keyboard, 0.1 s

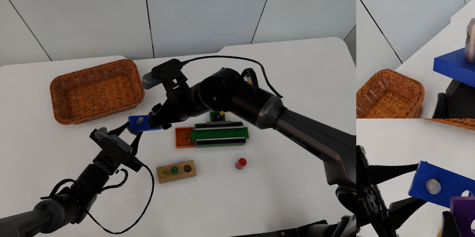R -39 578 248, -52 85 12, 70 34 62, 40. L -119 656 236, 44 32 84, 78 31 -53, 34. Camera 846, 0 92 38, 100 0 0

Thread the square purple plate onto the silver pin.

R> x40 L> x34
